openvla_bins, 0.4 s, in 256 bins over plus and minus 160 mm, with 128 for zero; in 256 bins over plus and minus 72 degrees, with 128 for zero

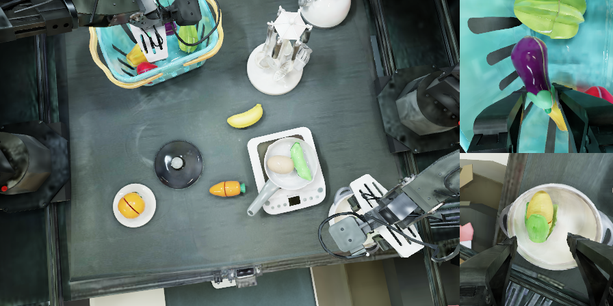R 286 148 617, 3 42 91, -45 -80 39, 57. L -183 -277 692, -6 -15 99, 27 95 16, 27. Camera 712, 0 -14 -99

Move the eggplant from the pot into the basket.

128 128 128 128 128 128 233 126 128 143 129 128 130 87
